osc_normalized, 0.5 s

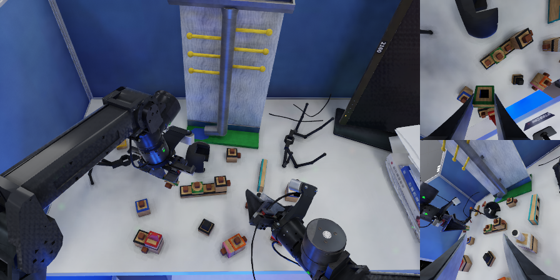R 313 -119 135, 87 47 -17, 22 -68 -70, 59. L 381 81 114, 2 -19 -98, -50 -85 15, 31. Camera -2 2 703, 65 -3 -76, -3 -100 1

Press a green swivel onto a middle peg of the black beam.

[0.053, 0.045, -0.014, 0.038, 0.004, 0.003, -0.32, -0.005, -0.377, 0.134, -0.345, 0.114, 0.404, 1.00]
